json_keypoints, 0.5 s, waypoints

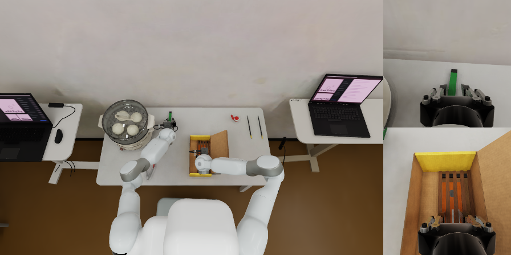R 504 -76 23, 42 1 -91, 2 -100 0, 37. L 786 167 29, 79 8 -61, 10 -99 1, 36. Camera 58 -16 1413, 43 1 -90, 3 -100 0
{"right": {"points": [454.0, -77.3, 131.9, 503.7, -47.9, 23.0, 505.1, -104.6, 23.1]}, "left": {"points": [691.9, 158.4, 102.5, 789.1, 139.6, 29.1, 783.3, 195.2, 28.5]}}

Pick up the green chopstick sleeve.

{"right": {"points": [454.1, -77.2, 132.0, 503.7, -48.3, 23.0, 505.1, -104.3, 23.1]}, "left": {"points": [712.0, 161.9, 89.9, 809.4, 143.1, 16.7, 803.6, 199.1, 16.3]}}
